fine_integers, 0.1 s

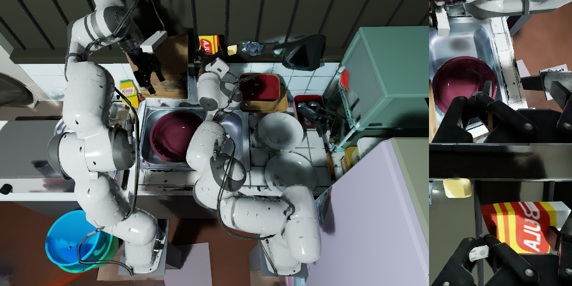R 739 15 539, 99 1 -10, -1 100 0, 72. L 478 208 578, -37 -37 -85, -92 24 30, 89. Camera -194 -25 1369, 48 2 -88, 1 -100 -1
73879,1469,53850,-52,16733,75,7167,47775,20831,57788,16611,-19933,668,8852

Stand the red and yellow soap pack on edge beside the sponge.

74475,1447,53711,-58,16709,65,3206,47768,20914,57814,16626,-19924,694,8863
